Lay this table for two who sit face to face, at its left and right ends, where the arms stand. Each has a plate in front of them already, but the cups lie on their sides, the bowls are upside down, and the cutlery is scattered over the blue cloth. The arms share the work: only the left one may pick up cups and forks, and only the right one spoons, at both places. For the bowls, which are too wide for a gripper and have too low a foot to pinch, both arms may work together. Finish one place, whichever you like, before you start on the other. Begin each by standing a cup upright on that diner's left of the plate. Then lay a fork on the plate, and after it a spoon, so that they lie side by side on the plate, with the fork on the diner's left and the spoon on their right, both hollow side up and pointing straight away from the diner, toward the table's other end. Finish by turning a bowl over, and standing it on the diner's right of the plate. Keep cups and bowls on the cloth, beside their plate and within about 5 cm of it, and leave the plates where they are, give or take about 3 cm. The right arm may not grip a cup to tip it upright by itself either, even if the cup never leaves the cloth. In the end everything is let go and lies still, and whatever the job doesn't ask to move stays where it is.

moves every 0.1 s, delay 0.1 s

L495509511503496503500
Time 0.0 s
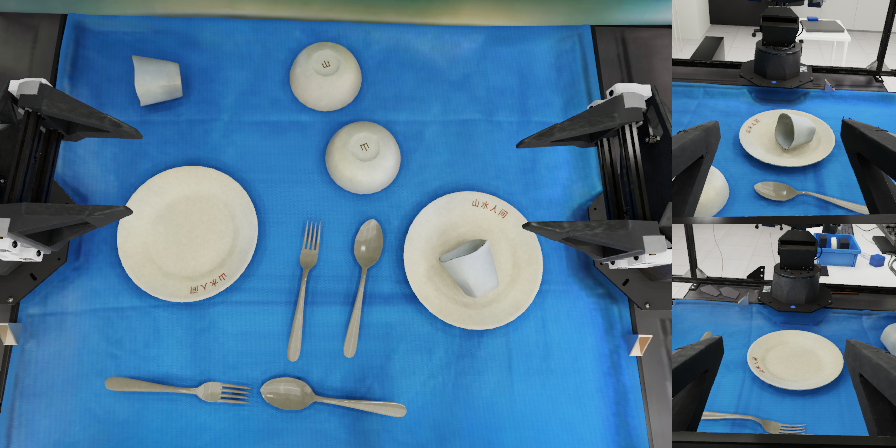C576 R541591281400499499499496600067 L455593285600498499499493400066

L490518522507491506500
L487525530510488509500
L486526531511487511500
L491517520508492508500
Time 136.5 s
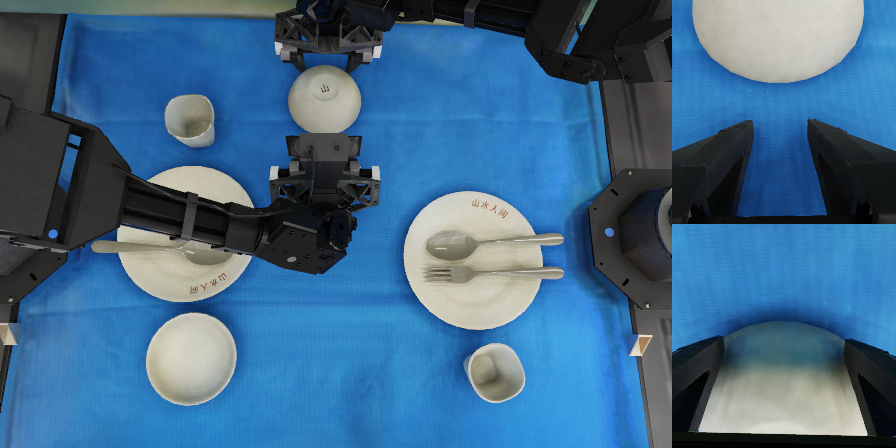C576 R498665356499600508600501497066 L498665319501556583600499499029

R500509485494499499500 L501503499
R500509486495499499500 L501503499
R501512490496499498500 L500503500
R501515493496498498500 L500504501
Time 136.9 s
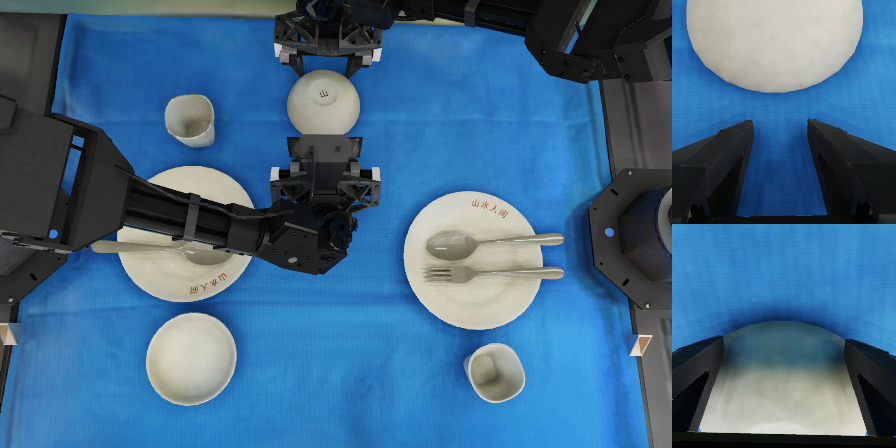C576 R498665354498600504600502497066 L498666319501556583600499499029

R502517495497498498500 L500505501
R502517495497499498500 L500503501
R501512495498499498500
R501511496
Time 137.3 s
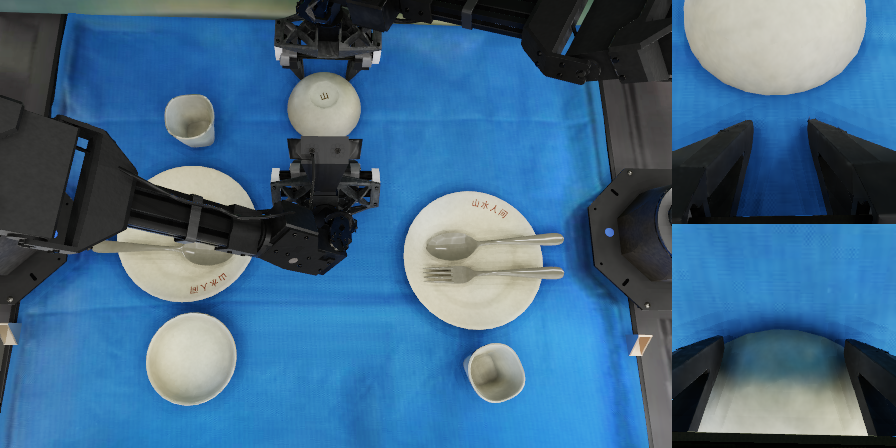C576 R498667354499600503600501497066 L498667319501556583600499499029

R501510495
R501510495
R501510495
R501507496
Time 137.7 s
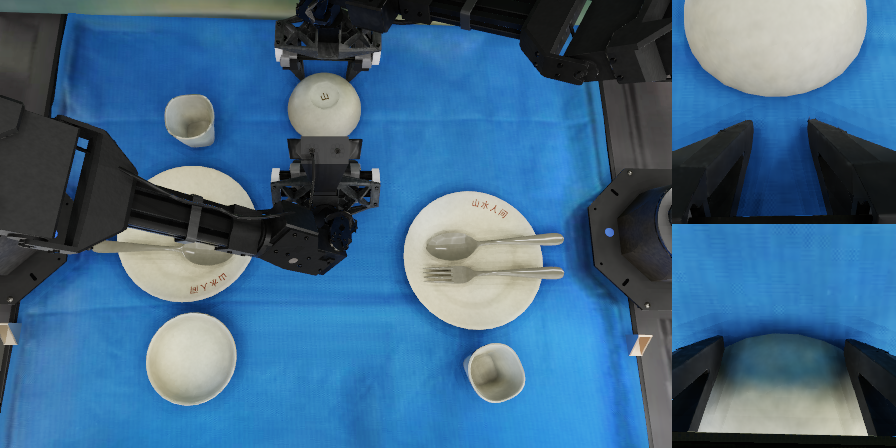C576 R498668353499600502600501498066 L498667319501556583600499499029

R500504496
R500503497
R500503498
R501502499
R500502499
R500502499
hold
R500502499
hold
R500501498
R500502499
R500502498
R500502499
hold
R501502499
R500499496 L499499506
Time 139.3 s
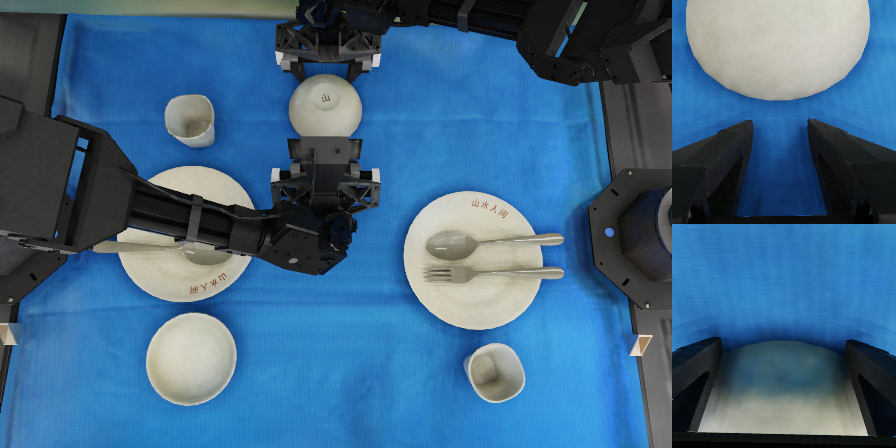C576 R498669353500600502600500498066 L498667319501556583600499499029

R499496493 L499498510
R499495493 L499498511
R498495492 L498498513
R497495490 L497498514
R496495489 L496498514
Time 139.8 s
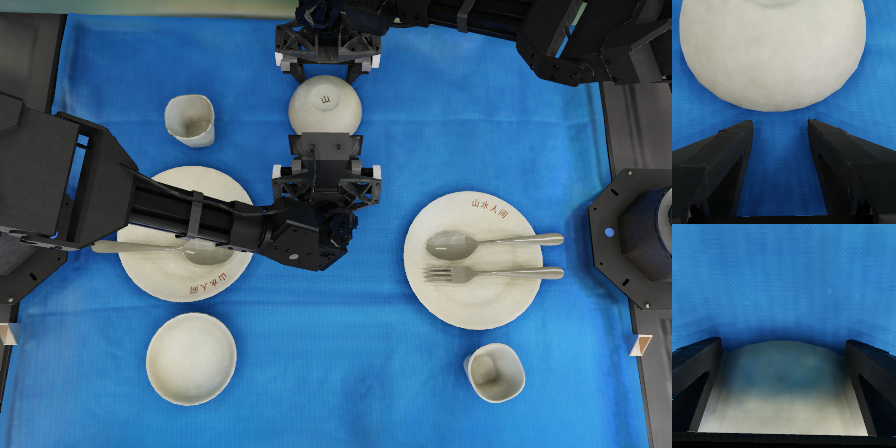C576 R498669352500600501600500498066 L499667321502556583600498498029

R497495490 L496498514
R496495488 L495499514
R496495488 L494498515
R497495489 L495498514
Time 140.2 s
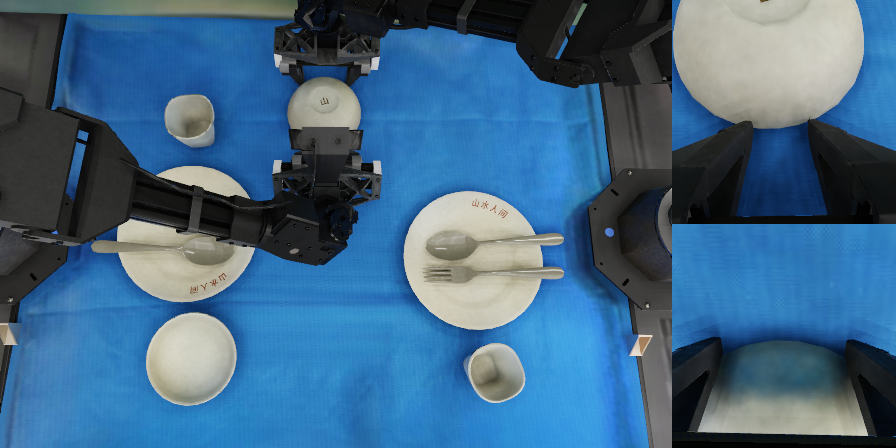C576 R498669352500600501600500497066 L499667322503556583600498498029

R497495489 L495497514
R496495489 L494498514
R496495489 L495498514
R497495489 L494498514
R496495489 L495498514
R496496489 L494498514
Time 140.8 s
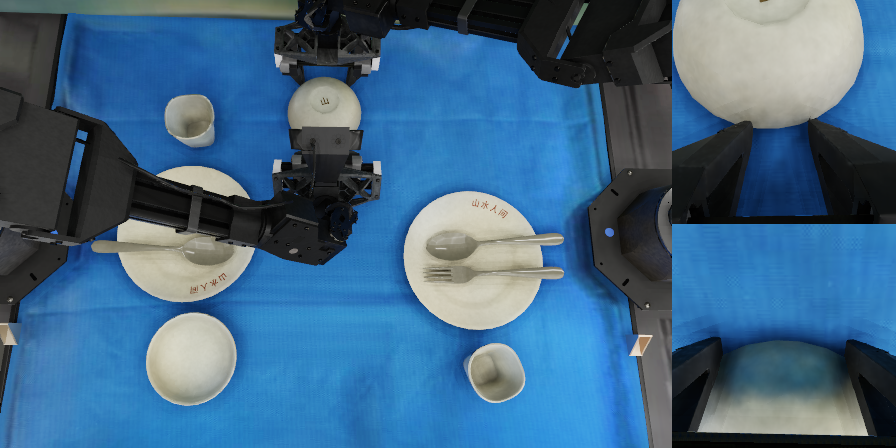C576 R498669352501600502600500496067 L499667322503556583600498498030

R495495490 L494499514
R495496490 L494499514
R494495490 L494498514
R495496490 L493498514
R494496491 L494498514
R494496491 L494498514
R494496491 L493499514
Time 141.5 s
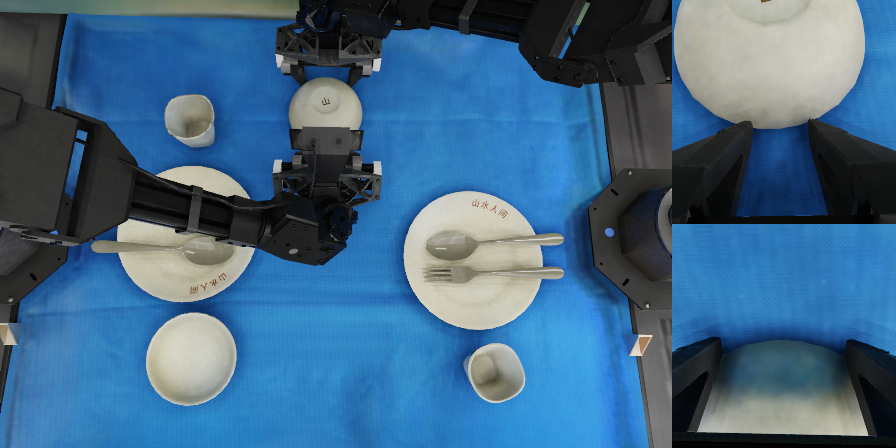C576 R498669352501600502600499496067 L499667322503556583600498497030

R495496491 L494498514
R494496491 L493498514
R494496491 L493498514
R495497490 L494498515
R494496491 L493498515
R494496491 L494498514
R494496491 L494498514
R494495491 L494498514
R494495491 L494499514
R494494490 L493498515
R494492491501498501500 L493499515
R494491490502498501500 L494498515
R494490490502497501500 L494498514
R493489491503498501500 L493498515
R493488489503497501500 L494498515
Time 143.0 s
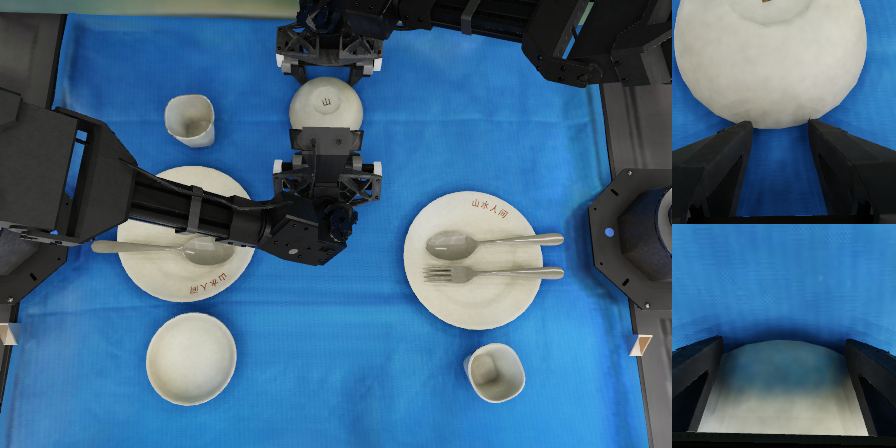C576 R499667352501600504600499495067 L499667322504556583600498497030

R492487489503497502500 L494498515
R493487490504497501500 L494498515
R493486488504498501500 L493498515
R492484487505498501500 L493499514
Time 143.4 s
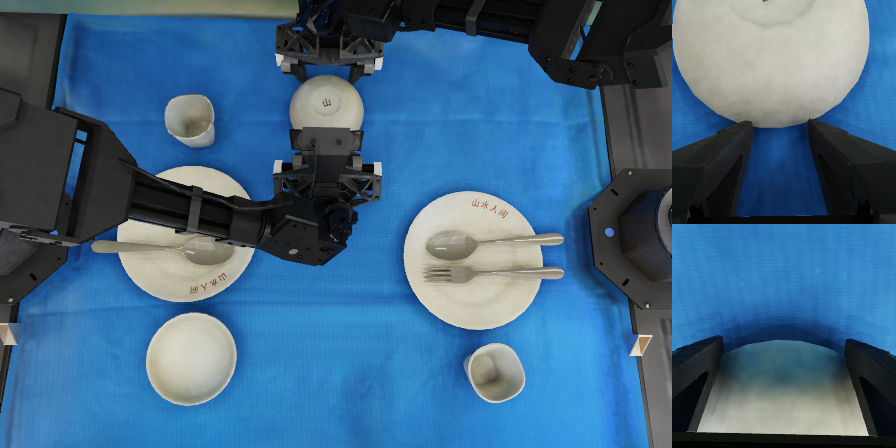C576 R499665351502600509600499496067 L500667322504556583600498497030

R492483486505497502500 L493498514
R492483486506497502500 L493499513
R493483485506497501500 L493498513
R493483484507498501500 L493498512
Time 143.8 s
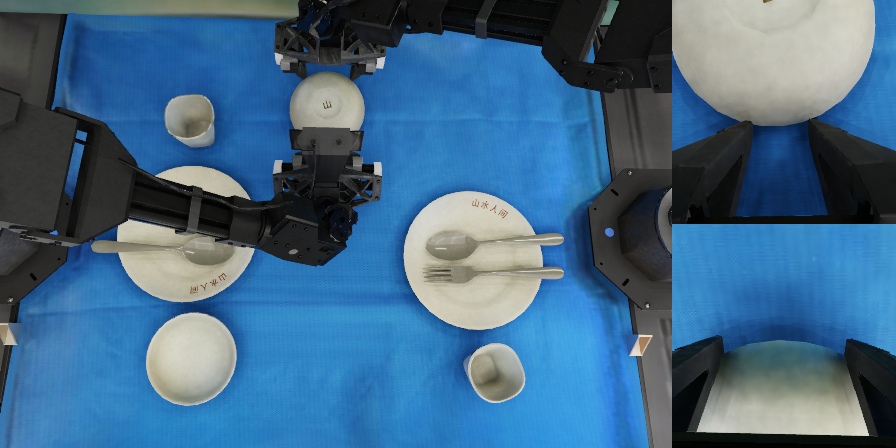C576 R499660350502599516600499496067 L500667322504556583600498497030

R493484483507498501500 L493498512
R492484481507497501500 L493498512
R492485480507497501500 L493498511
R493486480507497501500 L493499510
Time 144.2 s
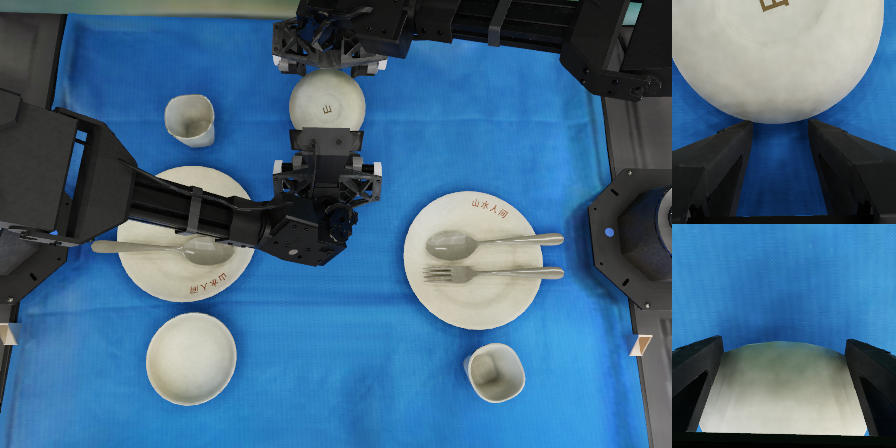C576 R499654348502597525600499496068 L500667322504556583600498497030

R494488479508498501500 L494498509
R494489478508498501500 L494498509
R494490477508498500500 L494499508
R495492478507498500500 L495498507
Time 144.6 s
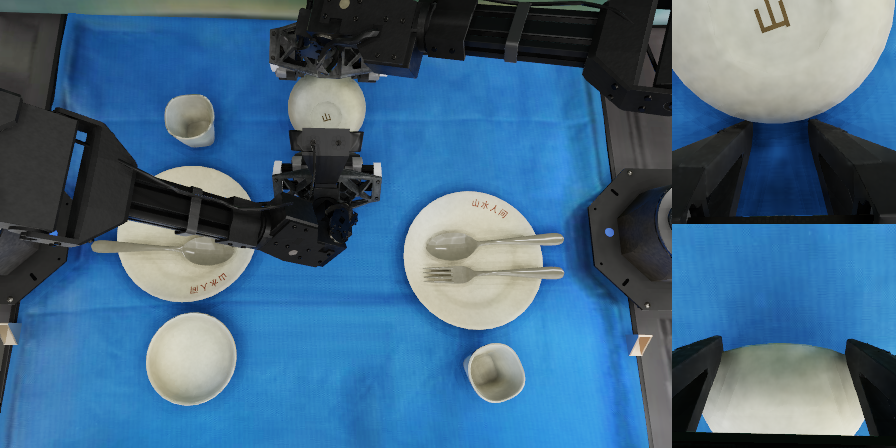C576 R499648344501594535600500496068 L499667322503556583600498497030

R495493477504498500500 L495498506
R496496478 L495498503
R497498479 L495499502
R498498480 L496499500
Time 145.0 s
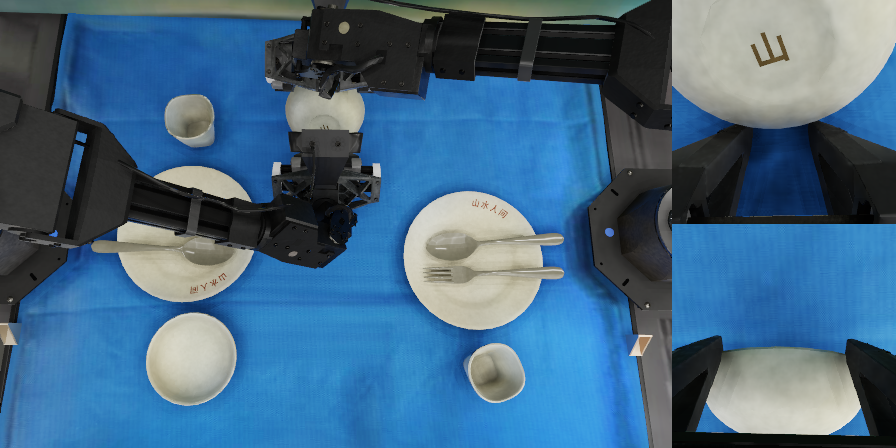C576 R498644338501592539600501497068 L499667321502556583600499498030

R499500479498499499500 L497499498
R499501481497499500500 L498499496
R501504484496500499500 L499498495
R502504487495501499500 L500499493
